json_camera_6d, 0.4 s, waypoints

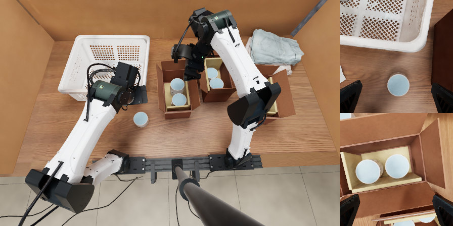R 73 -184 665, -30 27 91, 10 -94 32, 90. L -158 -70 657, -5 -10 99, 99 -11 4, 90. Camera 790, 0 -34 -94
{"right": {"position": [0.073, -0.184, 0.665], "rotation": [-0.948, -0.188, -0.258, 0.101, -0.943, 0.317], "gripper": 0.090}, "left": {"position": [-0.158, -0.070, 0.657], "rotation": [-0.110, -0.988, -0.104, 0.993, -0.114, 0.036], "gripper": 0.090}}

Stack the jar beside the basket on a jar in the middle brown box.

{"right": {"position": [-0.065, -0.115, 0.590], "rotation": [-0.861, -0.408, -0.303, 0.342, -0.906, 0.249], "gripper": 0.091}, "left": {"position": [-0.245, -0.212, 0.704], "rotation": [-0.216, -0.973, -0.086, 0.972, -0.222, 0.077], "gripper": 0.091}}
